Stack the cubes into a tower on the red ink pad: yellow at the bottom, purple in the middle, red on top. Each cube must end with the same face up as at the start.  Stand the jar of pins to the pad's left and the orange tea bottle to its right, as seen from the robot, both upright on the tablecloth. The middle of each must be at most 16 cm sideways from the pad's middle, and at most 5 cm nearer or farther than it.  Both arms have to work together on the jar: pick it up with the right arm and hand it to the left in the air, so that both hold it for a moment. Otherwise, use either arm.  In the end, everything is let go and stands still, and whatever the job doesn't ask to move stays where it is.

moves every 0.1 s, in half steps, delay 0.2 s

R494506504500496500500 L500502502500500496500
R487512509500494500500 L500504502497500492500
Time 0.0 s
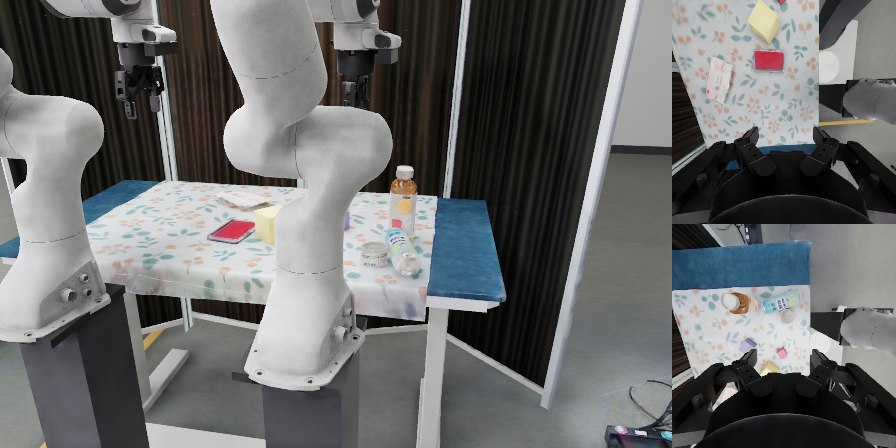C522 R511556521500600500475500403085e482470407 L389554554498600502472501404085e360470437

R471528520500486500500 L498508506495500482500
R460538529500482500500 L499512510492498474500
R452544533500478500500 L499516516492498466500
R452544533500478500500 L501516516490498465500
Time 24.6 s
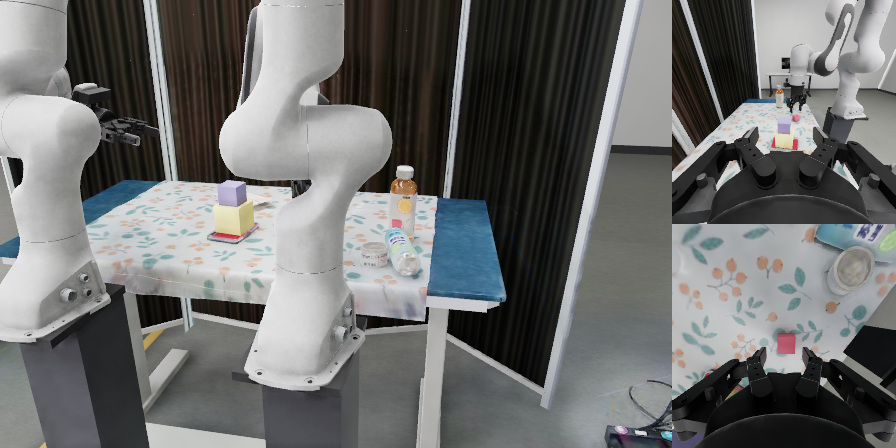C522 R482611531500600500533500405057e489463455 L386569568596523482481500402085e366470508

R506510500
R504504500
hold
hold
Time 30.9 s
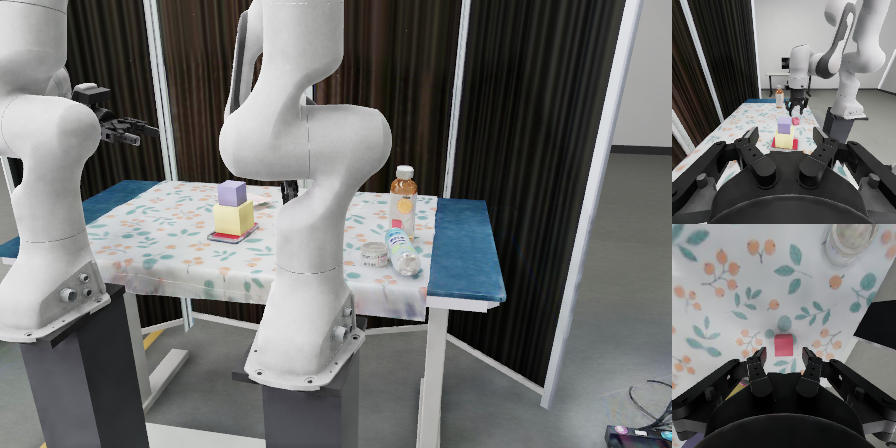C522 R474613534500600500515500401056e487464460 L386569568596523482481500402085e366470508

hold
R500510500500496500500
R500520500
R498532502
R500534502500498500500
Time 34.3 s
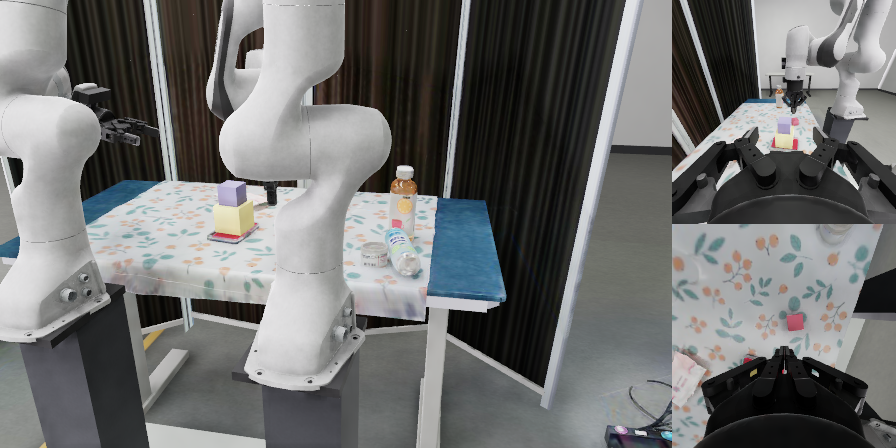C522 R461600542500600501499501400001e485463455 L386569568596523482481500402085e366470508

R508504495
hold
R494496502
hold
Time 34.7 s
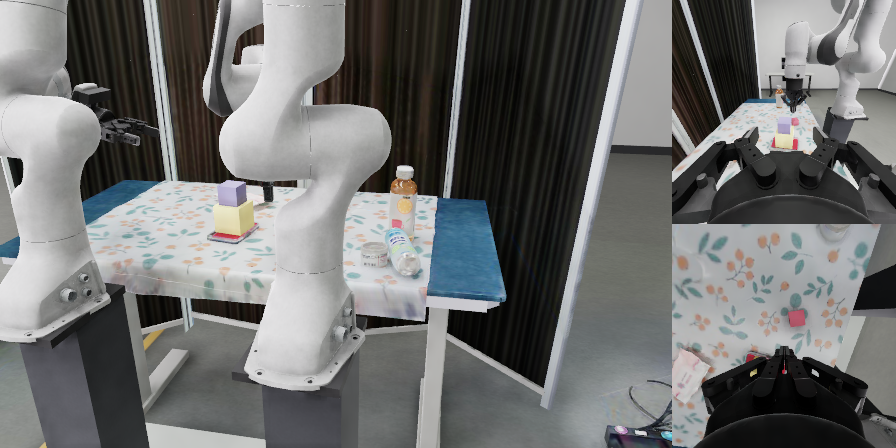C522 R460599543500600501498501400001e485463455 L386569568596523482481500402085e366470508

hold
hold
R504500498500498500540
R510504493500496500540
R525514484500492500540
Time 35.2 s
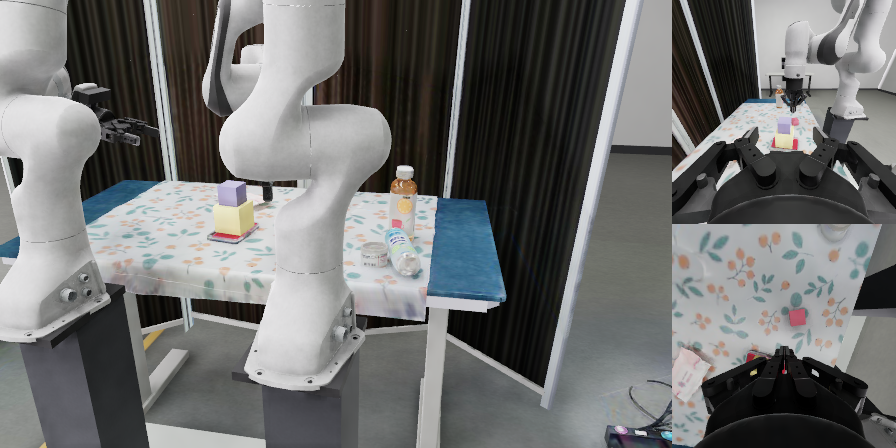C522 R460599543500600501499501400002e485463455 L386569568596523482481500402085e366470508

R537520480500488500540
R543530477500486500537
R537530482500486500529
R527526486500488500521
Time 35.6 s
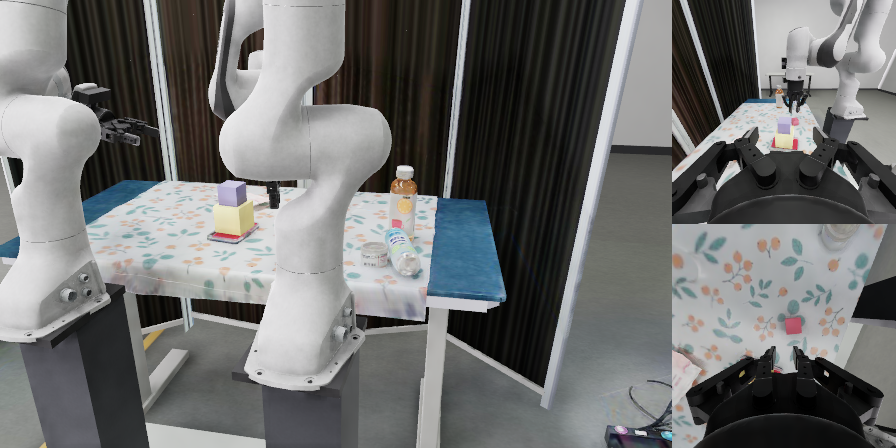C522 R465602539501600500505500400032e486463454 L386569568596523482481500402085e366470508

R514516493500492500512
R510514497500494502500
R508518497500494500500
R510522497500494500500
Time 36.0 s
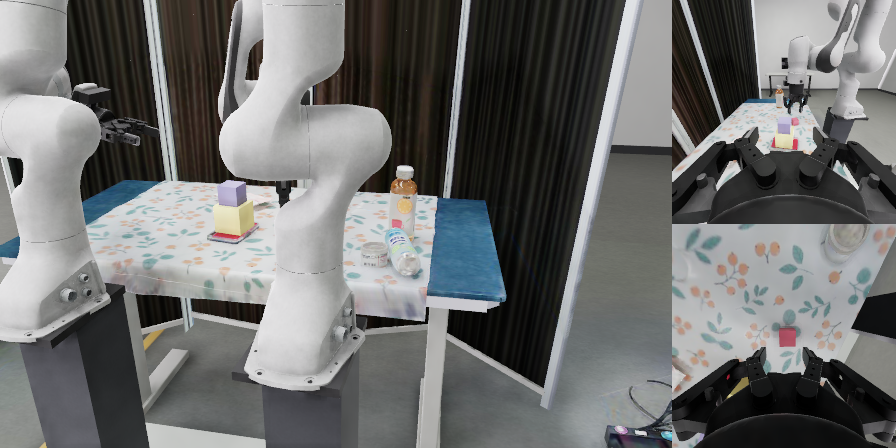C522 R470607537500600500512500401057e487463456 L386569568596523482481500402085e366470508

R506518498
R506512500502496500500
R506510500
R504512500500496500500
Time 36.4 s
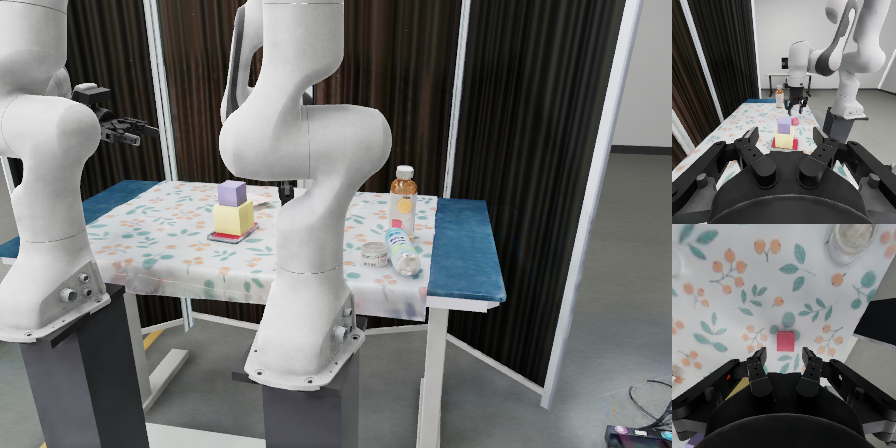C522 R472610536500600500516500401057e486464459 L386569568596523482481500402085e366470508

R502514500
R502512502500496500500
R502506504
hold
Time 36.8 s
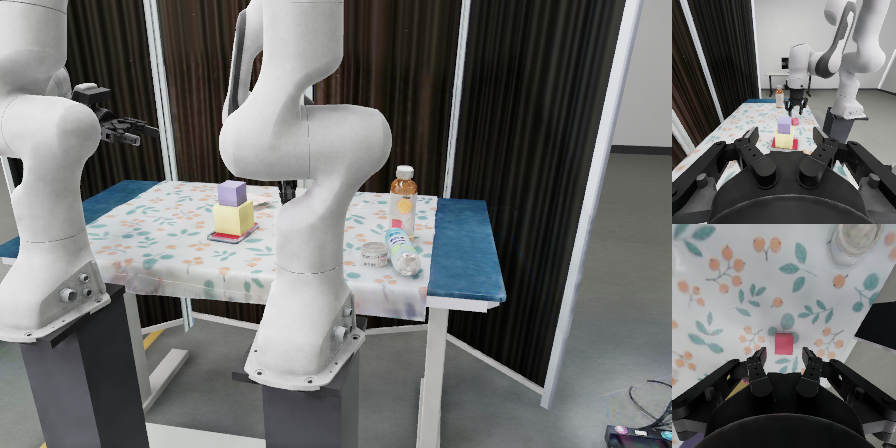C522 R472613535500600500518499402057e486464460 L386569568596523482481500402085e366470508

hold
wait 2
R500510502500502500500
R500522500500506500500
R500536500
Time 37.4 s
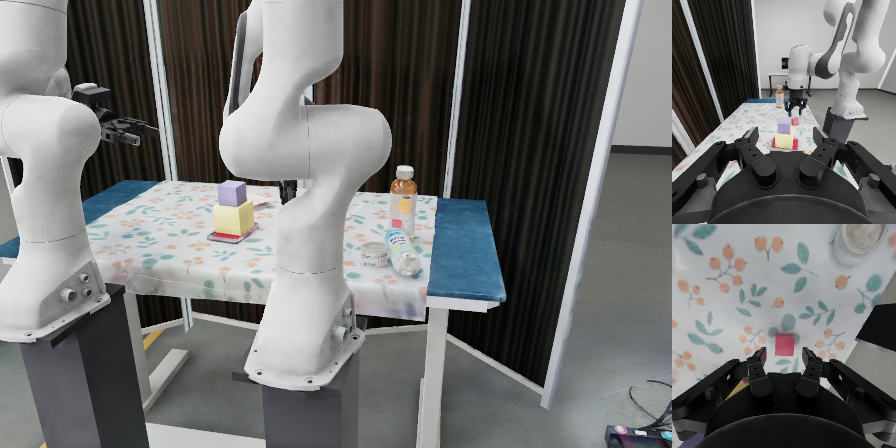C522 R473613535500600500519500402057e486465462 L386569568596523482481500402085e366470508

R500536500
R500530502500502500500
R500522502
R500518502
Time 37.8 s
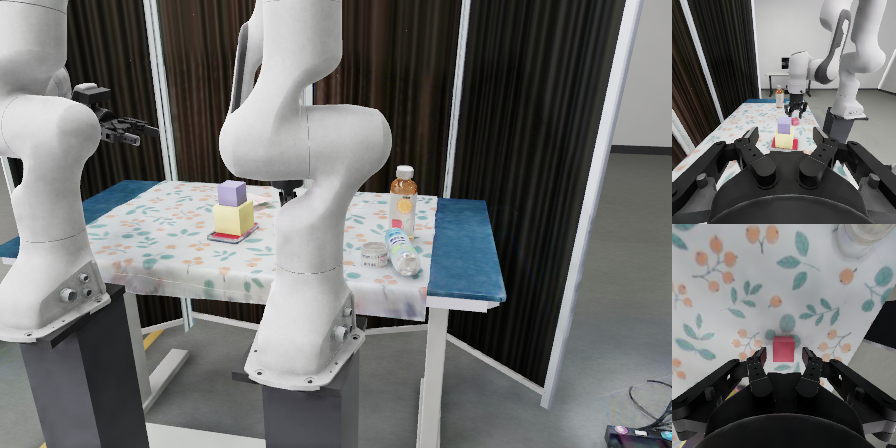C522 R473619535500600499516499401057e486466468 L386569568596523482481500402085e366470508

R500512502
R498512502
R498512502
R498516502
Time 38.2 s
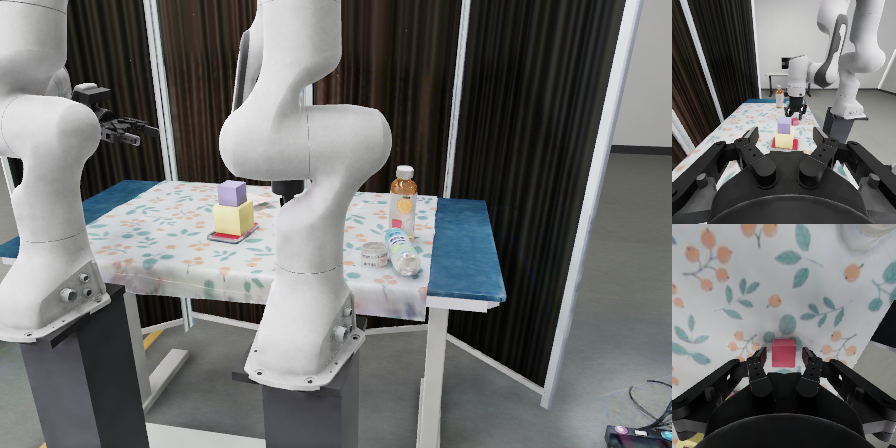C522 R473623535500600499516499401057e485468472 L386569568596523482481500402085e366470508

R500516502
R500508502502502500460
R498502500502502500460
R498498500500500500460
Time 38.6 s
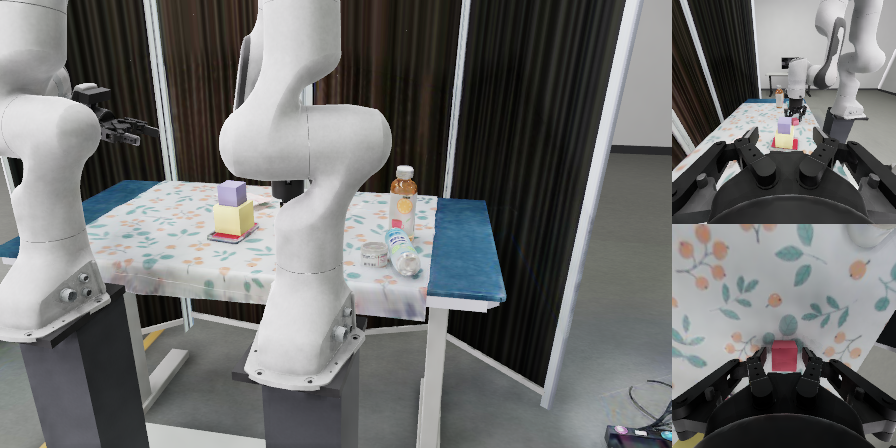C522 R473625535500600499515499401055e485469475 L386569568596523482481500402085e366470508

R498498498500500500460
R500498500500500500464
R500500498500500500469
R500500498500500500469
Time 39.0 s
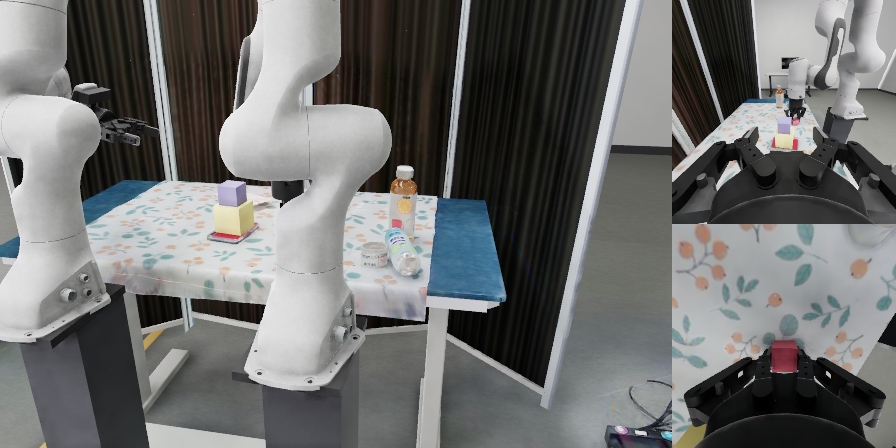C522 R473625535500600500515500401032e485469475 L386569568596523482481500402085e366470508

R500490498500500500469
R500480500
R498452500500504500490
R496432500500506502490
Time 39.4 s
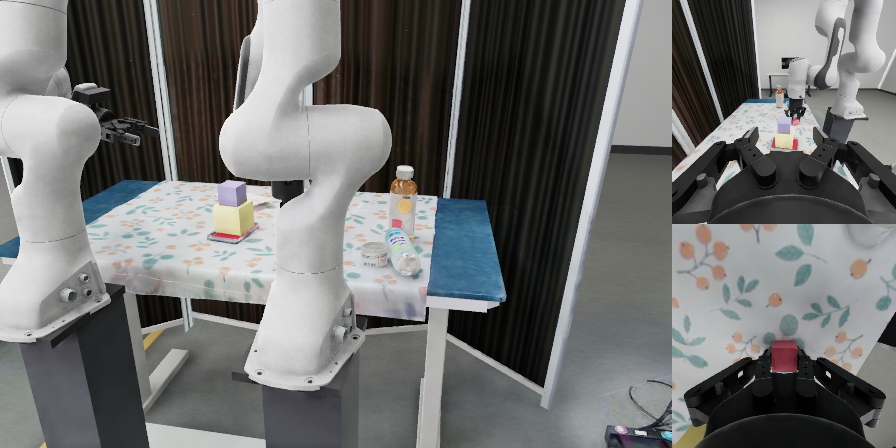C522 R473624536500600500515500401032e485468473 L386569568596523482481500402085e366470508

R480418505498512502490
R469418512498516500490
R452426525498516500490
R444432530500516500490
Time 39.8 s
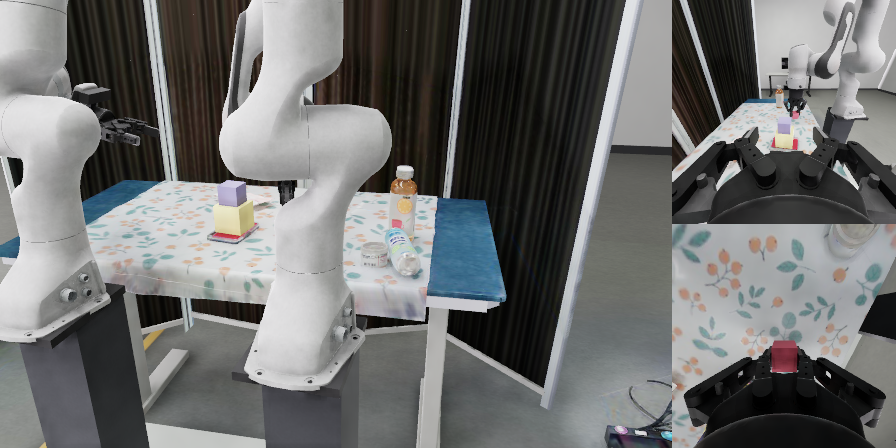C522 R471611537500600500509500400032e486464461 L386569568596523482481500402085e366470508

R444444530498518500490
R446452528498518500490
R448458530498518500490
R446464530500518500490
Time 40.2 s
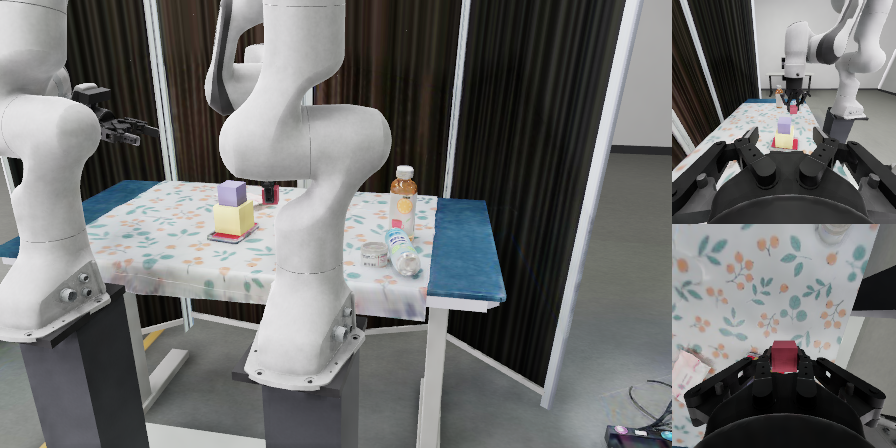C522 R460597543500600500496500400032e485463454 L386569568596523482481500402085e366470508

R444468530498516500490
R442472532498516500490
R446478534498516500490
R452484529500514500490
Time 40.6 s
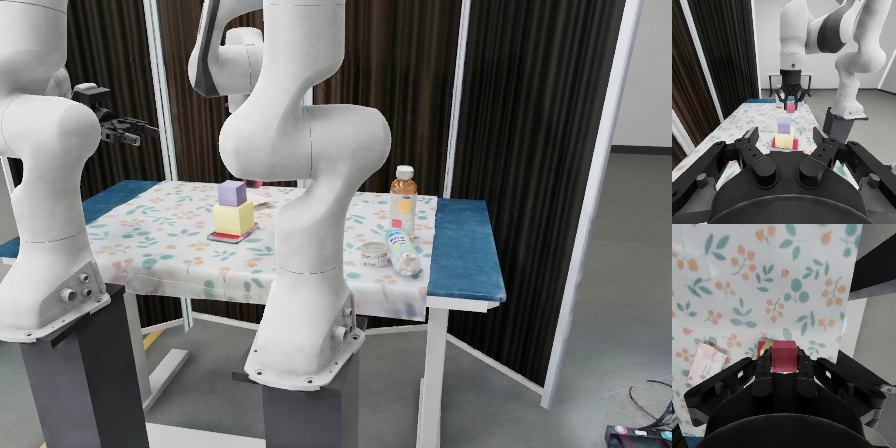C522 R449590549500600500484500401032e484463456 L386569568596523482481500402085e366470508

R461490521500510498490
R471496516500508498490
R475502514498508500490
R479508511498506500490
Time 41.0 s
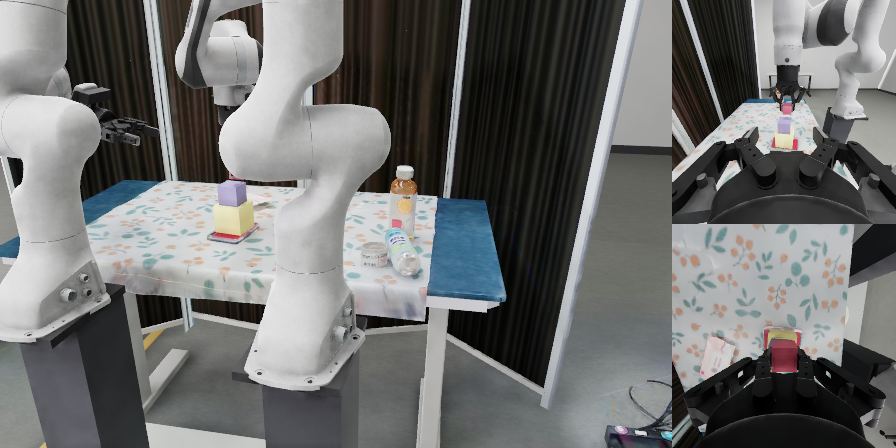C522 R441587555500600500475500403032e482465461 L386569568596523482481500402085e366470508

R481506509500504500490
R482502507500504500490
R486500505
R490508505500504500490
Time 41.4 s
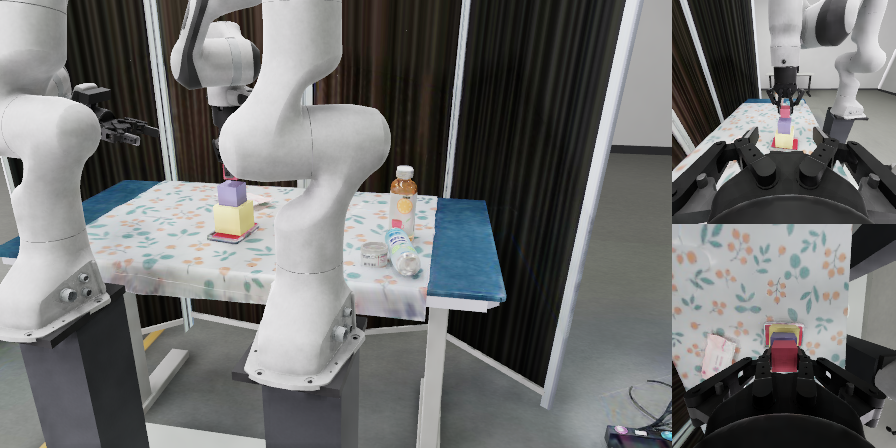C522 R437588557500600500471500404032e481466464 L386569568596523482481500402085e366470508

R492512503
R492514503
R494508502
R496502502
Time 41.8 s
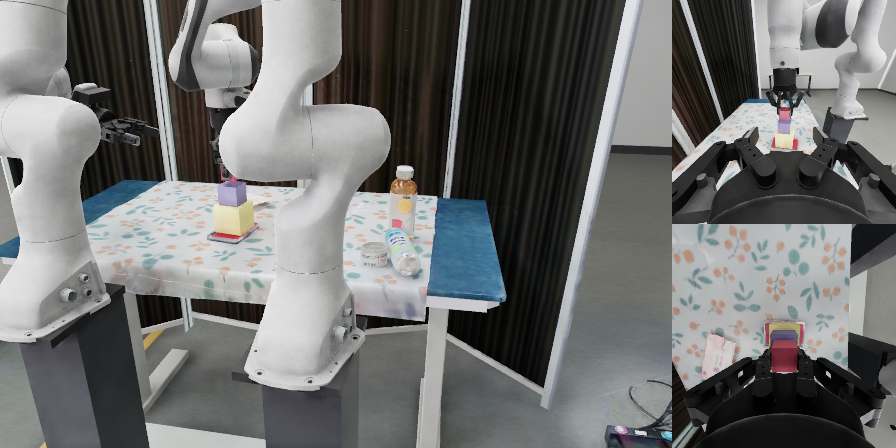C522 R436589558500600500469500405032e480466466 L386569568596523482481500402085e366470508

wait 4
R498506498
R498512500
R500516500
R500512500
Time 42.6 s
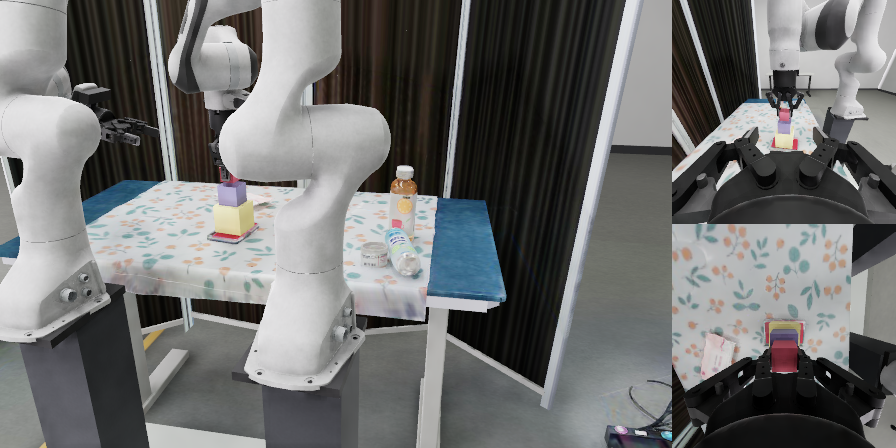C522 R435590558500600500469500405032e480466467 L386569568596523482481500402085e366470508

hold
hold
R500500500500502500524
R500500500500502500524
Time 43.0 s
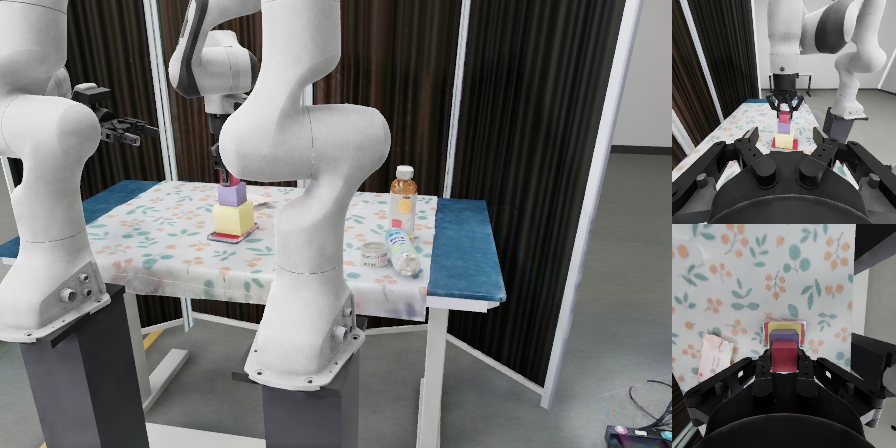C522 R435592558500600500469500405032e479467468 L386569568596523482481500402085e366470508

R500500500500500500524
R500500500500500500518
R500500500500500500510
hold
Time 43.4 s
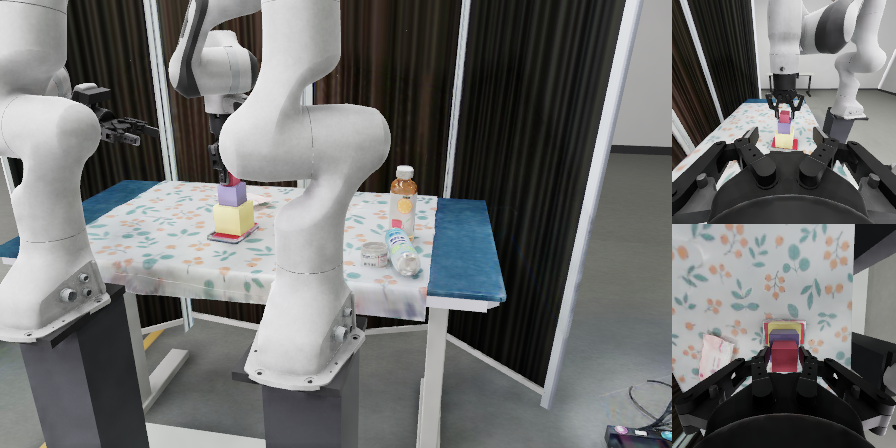C522 R435592558500600500468500405050e479467468 L386569568596523482481500402085e366470508

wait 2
R500492500
R500482500
R508464495
R513452491
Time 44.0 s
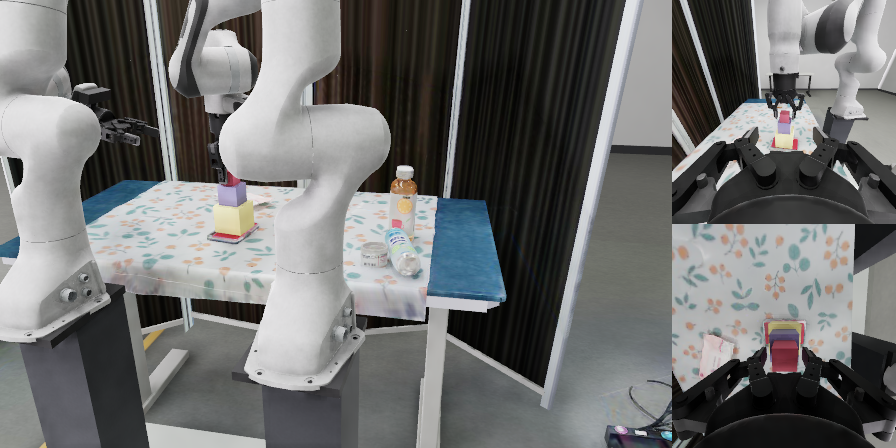C522 R435591558500600500468500405056e480467467 L386569568596523482481500402085e366470508

R537470480498494500500
R556494470498490500500
R568514465500492502500
R564512468502492502500
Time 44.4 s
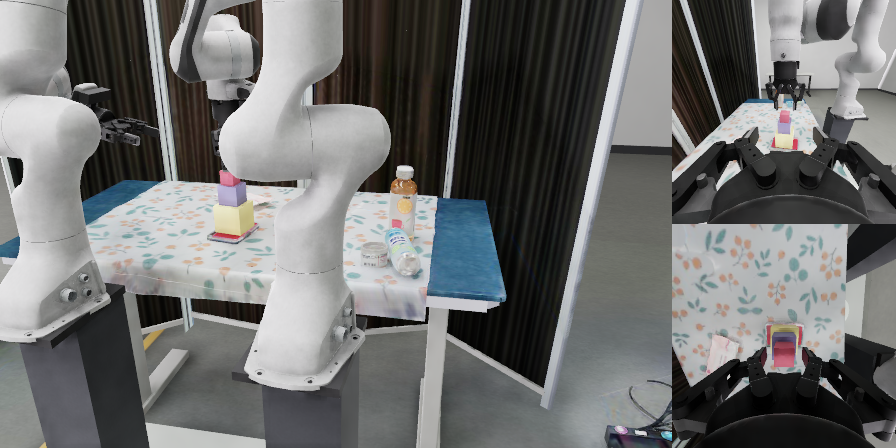C522 R440585556501600499470500404056e482465461 L386569568596523482481500402085e366470508

R560510466500492502529
R558512468500492502529
R560514470500492502526
R560514468500492502518
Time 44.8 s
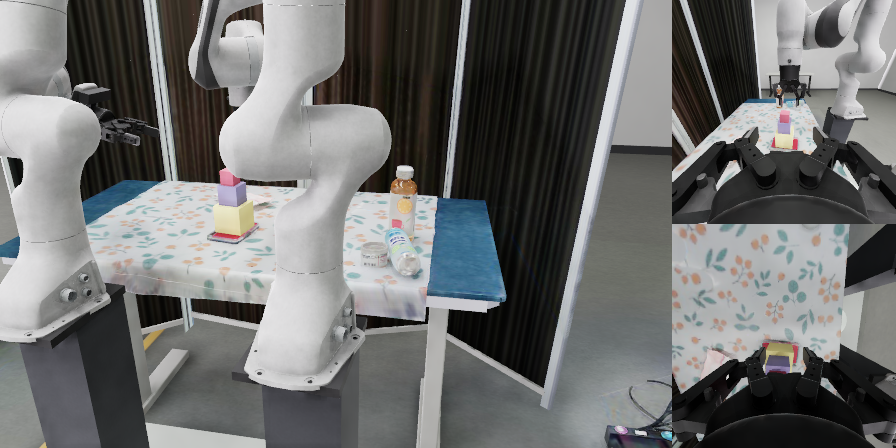C522 R453587550501600499476500403063e484463454 L386569568596523482481500402085e366470508

R560514468500492502510
R560514470502492502500
R560516470502492500500
R560518468500490500500
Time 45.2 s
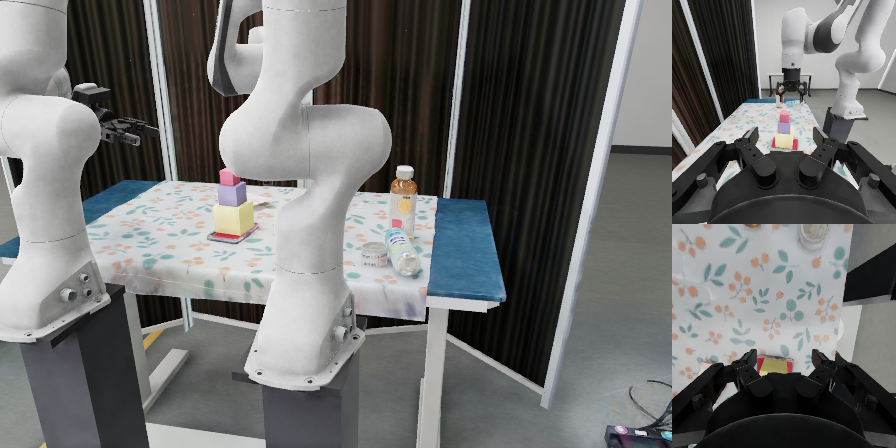C522 R465590544500600499482499402085e487462448 L386569568596523482481500402085e366470508

R560518470500490500500
R562516472500492500500
R560516470502492500500
R560518468502492500500
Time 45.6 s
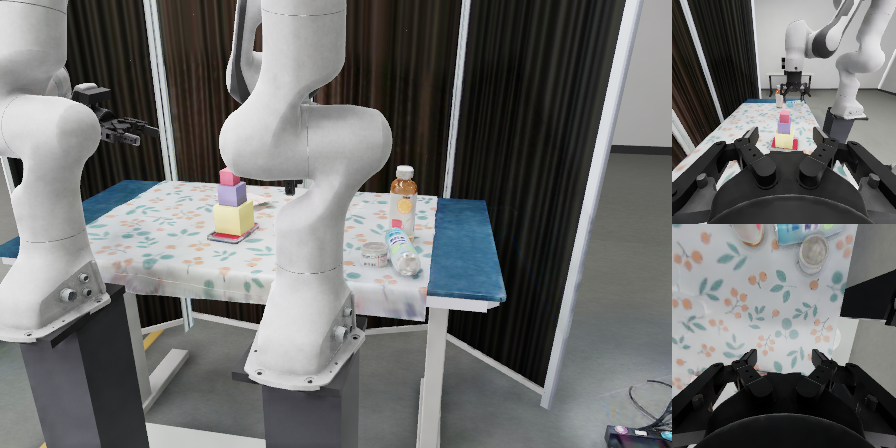C522 R476594538500600499488499401085e489462444 L386569568596523482481500402085e366470508

R562520470502492502500
R562520470500492500500
R560520472500490500500
R558520470500490500500
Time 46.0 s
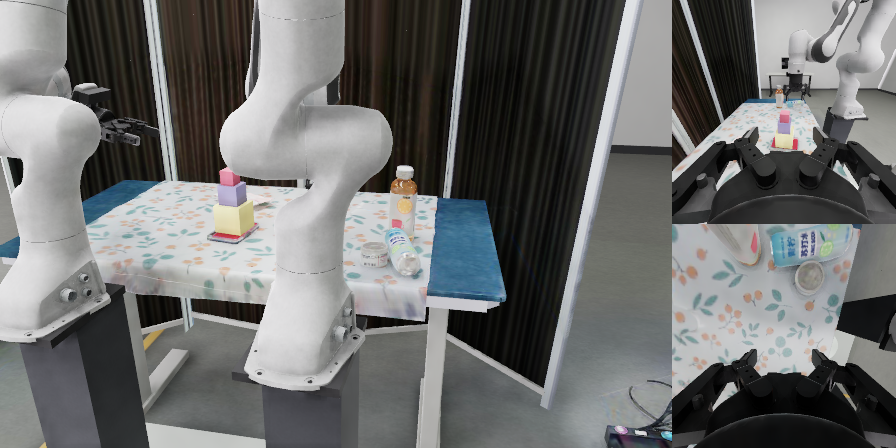C522 R490598531500600500494500400085e491462440 L386569568596523482481500402085e366470508

R560522470502492500500
R562522470502492500500
R560522470500492500500
R558524470500492500500
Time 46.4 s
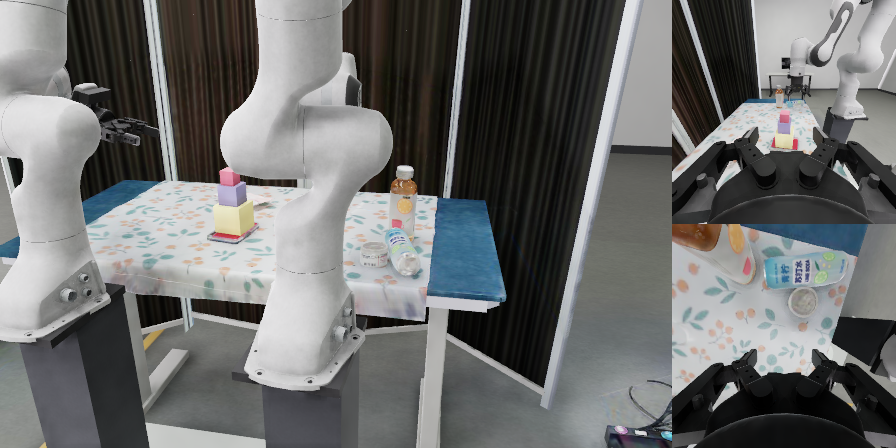C522 R503603525500600500500500400085e493462440 L386569568596523482481500402085e366470508

R535516486
R529516486502494500500
R527516486500494500500
R539520481500496500500
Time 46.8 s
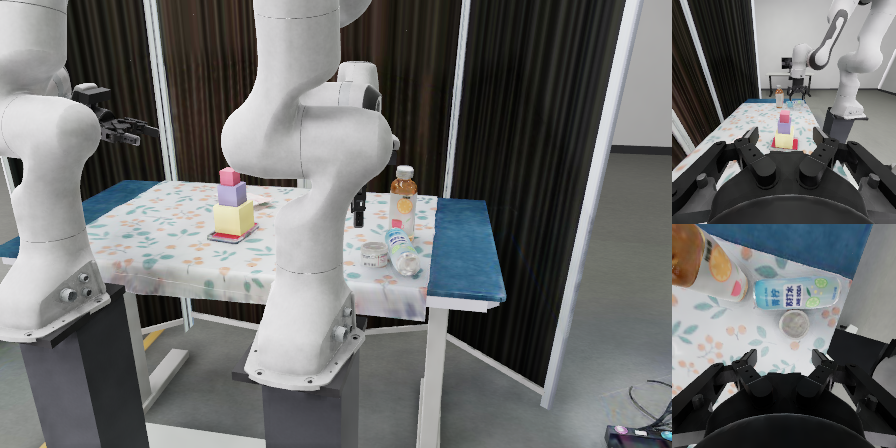C522 R512606521500600500505500400085e494462441 L386569568596523482481500402085e366470508

R525514490
R514510495500496500500
R514510493
R517514491
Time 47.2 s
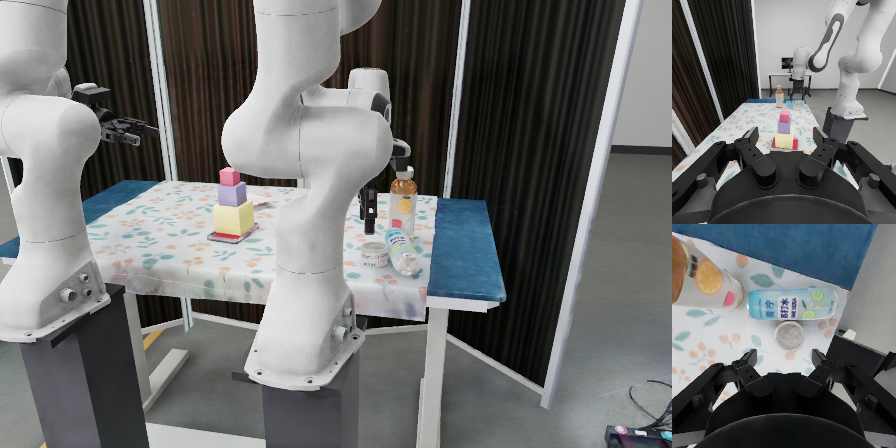C522 R518609518500600500508500400085e495462444 L386569568596523482481500402085e366470508

R516512493500498500500
R512508495
R510506495
R510510495502498500500
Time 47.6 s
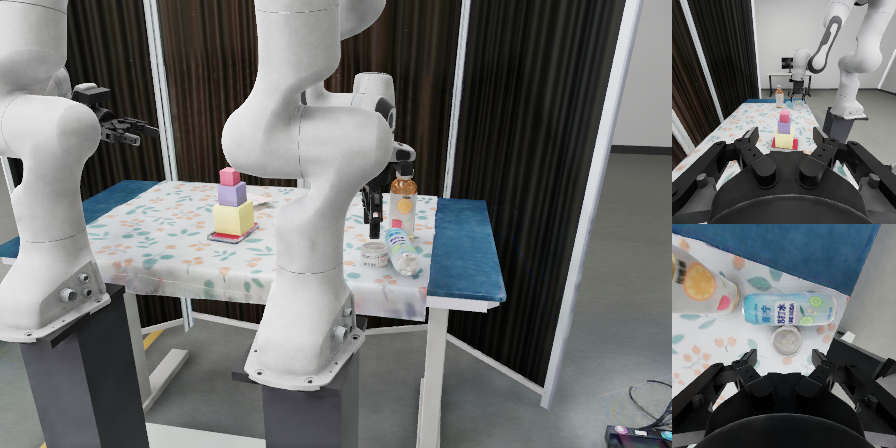C522 R520611517500600499509499400085e496462446 L386569568596523482481500402085e366470508

R508512495
R506512496
R502506500
R500500502
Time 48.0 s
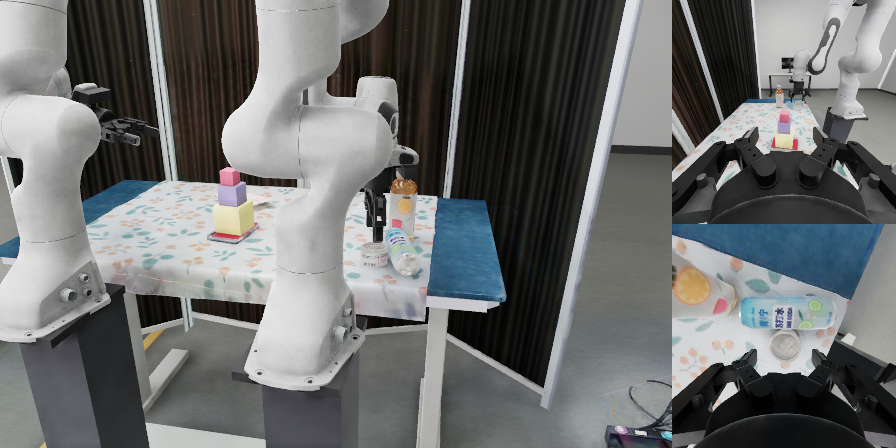C522 R522613516500600500510500401085e497462448 L386569568596523482481500402085e366470508

R500500500
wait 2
R500512500
R500522500
R498526502
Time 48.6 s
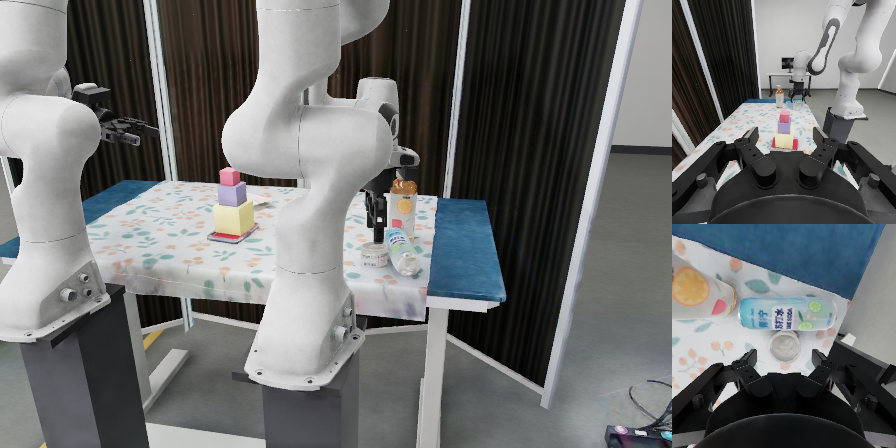C522 R522614516500600500510500401085e497463449 L386569568596523482481500402085e366470508

R498514502
R500508502
R502510500
R500516502
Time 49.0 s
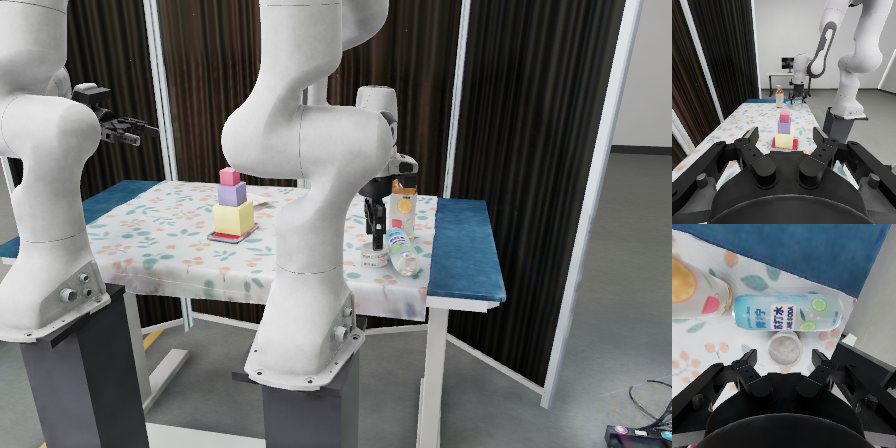C522 R522618516500600500510500401085e498463455 L386569568596523482481500402085e366470508

R500518502
R500514502
R502508500500498500460
R500502502500498500460
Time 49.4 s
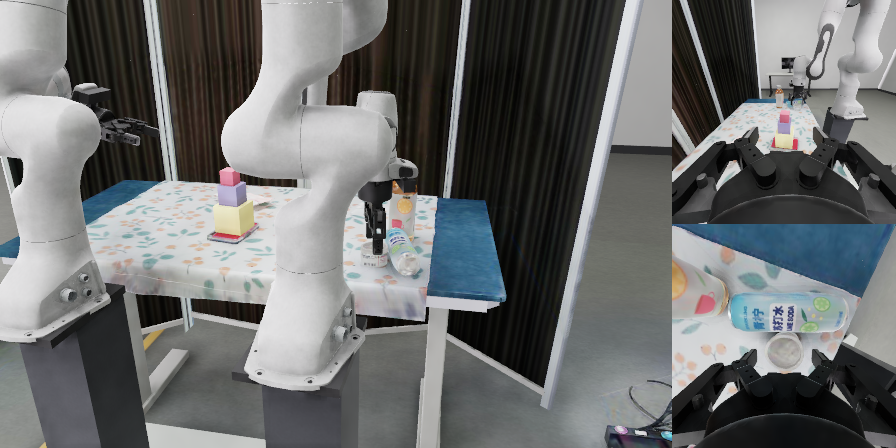C522 R522620516500600500510500401085e498464458 L386569568596523482481500402085e366470508

R500498502500500500460
R500498502500500500460
R500500500500500500460
R500500500500500500460
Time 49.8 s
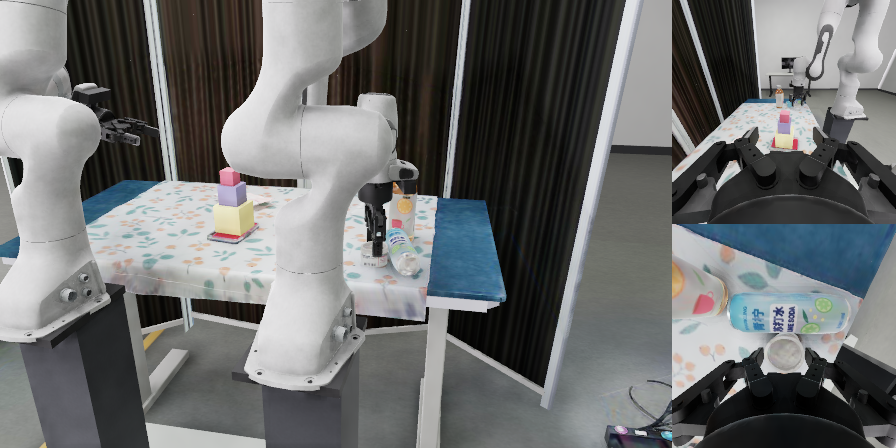C522 R522621516500600500511500401063e498464460 L386569568596523482481500402085e366470508

R500500500500500500460
R500492500500500500460
R500484500
R494458502500496502490
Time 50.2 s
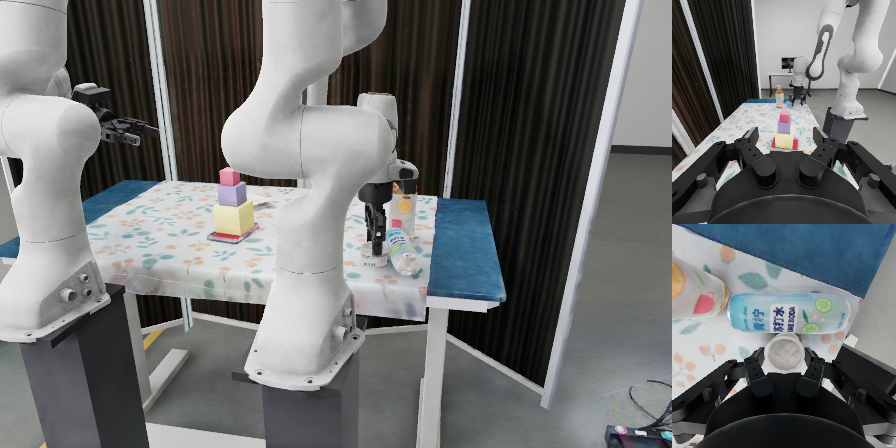C522 R522621516501600500511500401061e498464458 L386569568596523482481500402085e366470508

R488438505498490502490
R471436514498484500490
R457446523500478498490
R457464523500480500490
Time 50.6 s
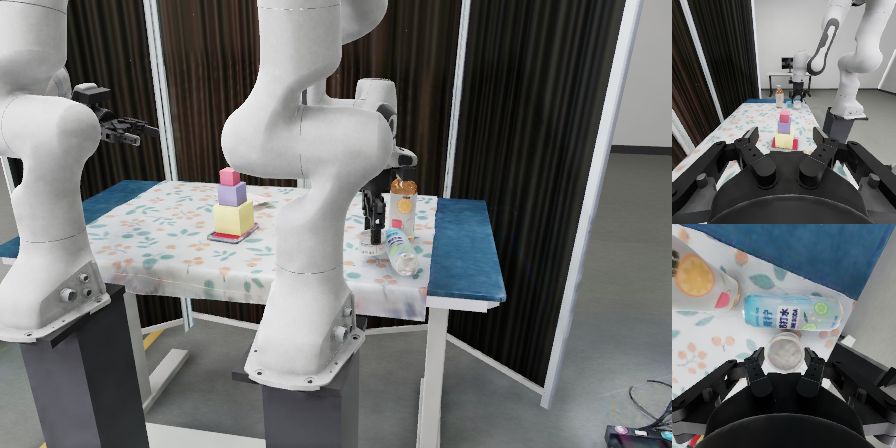C522 R520612518500600500516500401061e497463448 L386569568596523482481500402085e366470508

R457464523498478500490 L506500498
R458460525498474500490 L514500497
R446458532500472500490 L534500494
R446460530500472502490 L548500493
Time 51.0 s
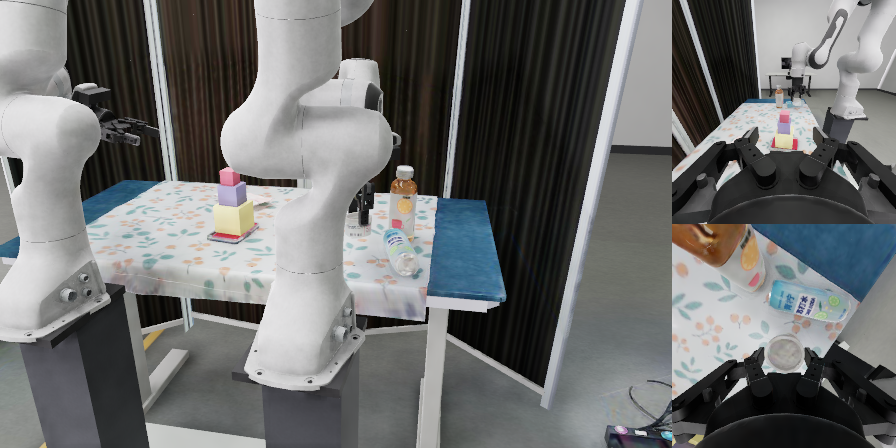C522 R511604522501600500533500406061e495462439 L387569567595523481481500402085e366470507

R450464529500470502490 L561502490
R448462530498470502490 L563504488
R444464530498472500490 L567504488
R446462530500472500490 L567502488
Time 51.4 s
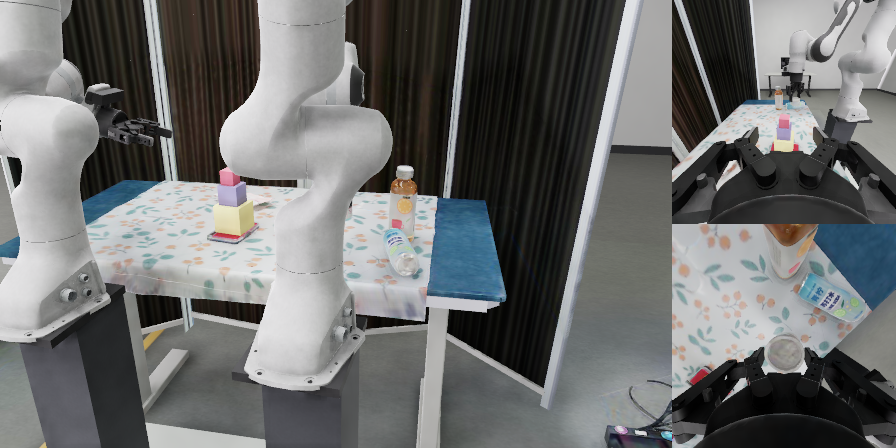C522 R502597528500600500550500414061e494462436 L395569566595523481481500402085e366468503

R446464532500470500490 L567502490
R446466530498470502490 L565502490
R446466532498472502490 L567504490
R446468534500472500490 L567502488
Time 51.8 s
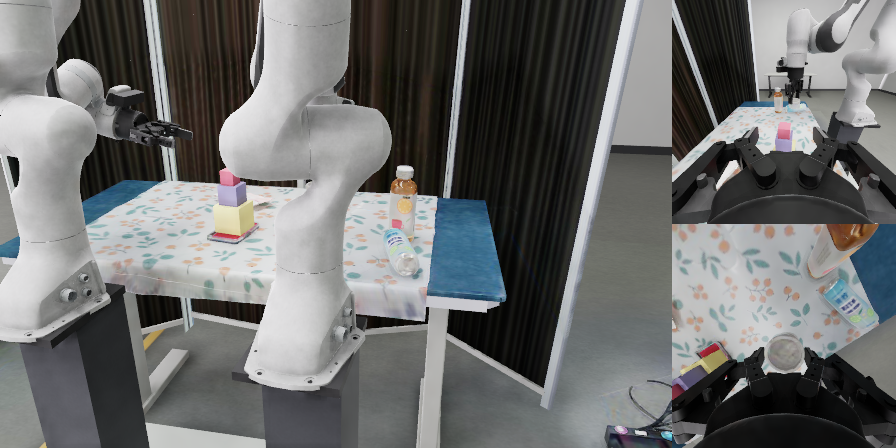C522 R491590535501600501568500427061e494462436 L409570563595523481481500402085e367466498

R446468532500470500490 L567502488
R446468532498470500490 L565502488
R446468532498470502490 L565502490
R446468534498470500490 L567502490
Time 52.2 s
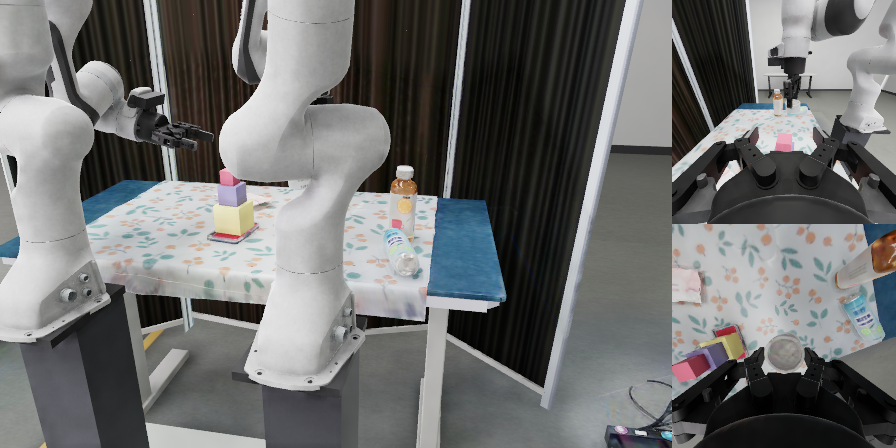C522 R479583541501600501583500444061e494462438 L422570560595523481481500402085e368465494

R467482518498484500490 L540500495
R473484516498486500490 L534502494
R473484518500482502490 L534500494
R463478522500482502490 L546500491
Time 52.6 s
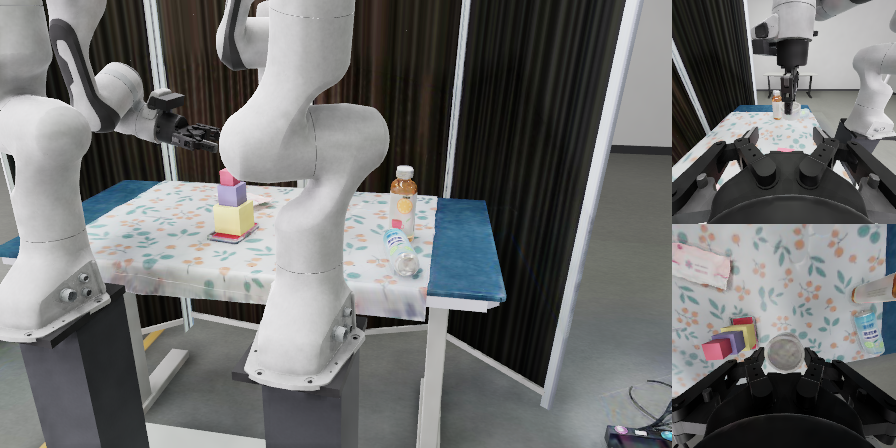C522 R469577547501600500592499462061e492462443 L435571558595523481481500402085e370464493

R477486512498492500490 L528500496
R487492509498492500490 L516500499
R485492509500490500490 L516500499
R481488511500492500490 L522500497
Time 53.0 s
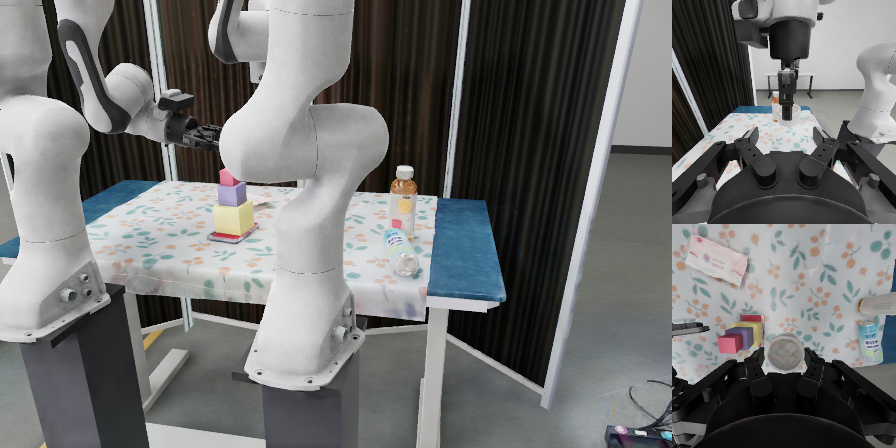C522 R464574550500600500596500471061e491462445 L441571557595523481481500402085e371464492

R484492507498494500490 L520500497
R488492507498494500490 L514500499
R490494505500494500490 L512500499
R488494505500494500490 L512500499
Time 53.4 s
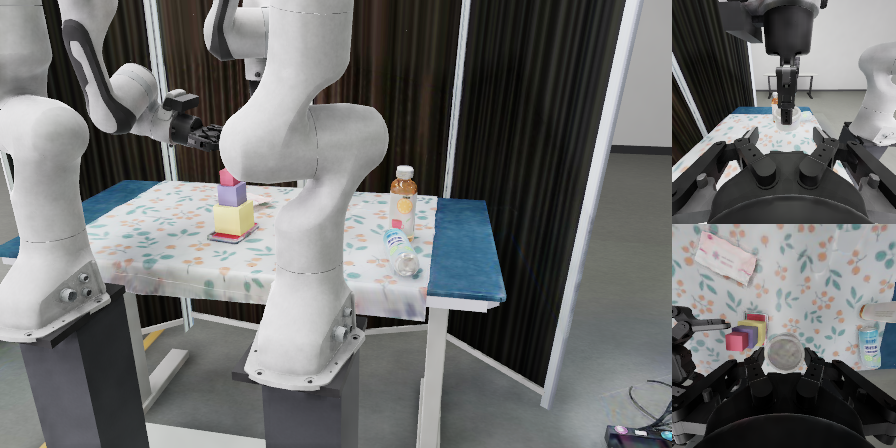C522 R461573552500600500597500477061e490462447 L445571556595523481481500402085e372464492

R488494505500494500490 L514500497
R490494507 L512500497
R494496504 L508500499
hold
